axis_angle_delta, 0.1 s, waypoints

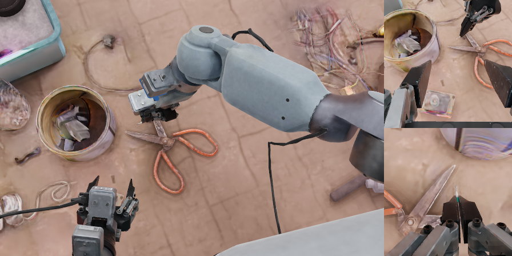R 405 97 35, -10 46 -88, 98 20 0, 4. L 262 172 202, 69 -22 -69, -32 -95 -2, 60. Camera 116 57 1209, 21 -5 -98, -23 -97 0

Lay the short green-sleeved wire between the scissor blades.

right position: -0.1 0.1 -0.4; rotation: 0.63 0.31 -0.71 0.3; gripper: 0.0
left position: 0.1 0.0 0.0; rotation: 0.48 0.13 -0.87 0.2; gripper: 6.1
